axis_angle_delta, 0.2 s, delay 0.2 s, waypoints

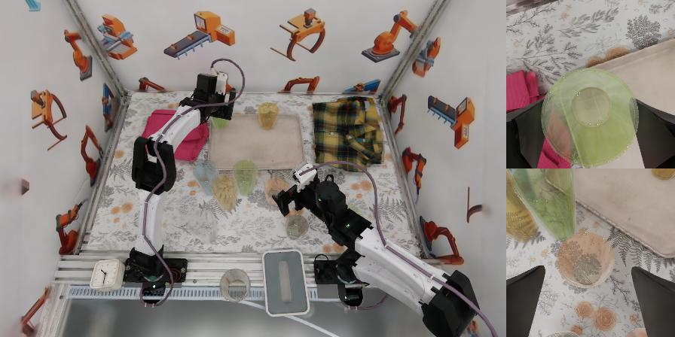R 231 -112 145, 72 61 -34, 65 -76 0, 95. L 583 128 104, 73 -21 -65, -28 -96 -1, 84. Camera -137 -6 946, 48 0 -88, 1 -100 0

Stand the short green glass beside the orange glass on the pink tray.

right position: -0.2 0.1 -1.0; rotation: -0.55 0.84 -0.01 1.7; gripper: 9.5
left position: 1.2 -0.4 1.0; rotation: -0.35 -0.89 -0.30 3.6; gripper: 4.3
